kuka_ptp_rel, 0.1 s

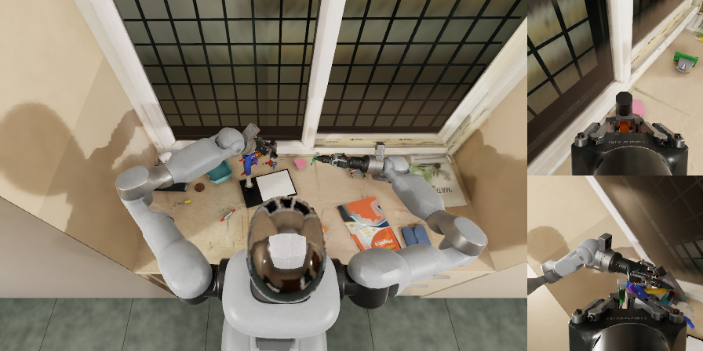R joints -13 26 -40 81 90 -17 -66, 492 -160 345, 16 99 0, 80 -13 -58, 10. L joints -15 -47 63 -90 -80 39 3, 620 8 237, 44 -53 -72, -80 -60 -5, 25. Camera -151 26 1309, 50 2 -86, 0 -100 -2

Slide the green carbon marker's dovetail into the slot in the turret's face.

R: GRIP(0.0)
L: PTP_REL {A1 0.28, A2 0.01, A3 -0.35, A4 -0.40, A5 -1.55, A6 0.28, A7 -2.69}
L: GRIP(0.0)
